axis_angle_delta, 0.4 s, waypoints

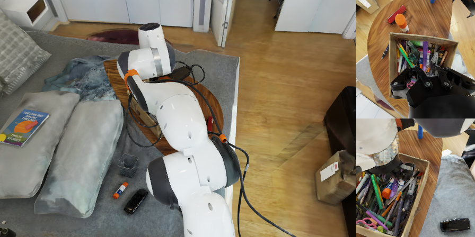R 701 66 107, -9 -6 -99, -60 80 0, 35. Camera -9 102 949, 59 -9 -80, -14 -99 0

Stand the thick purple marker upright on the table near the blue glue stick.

position: -0.9 0.6 -5.2; rotation: 0.05 -1.00 0.00 0.3; gripper: 3.4
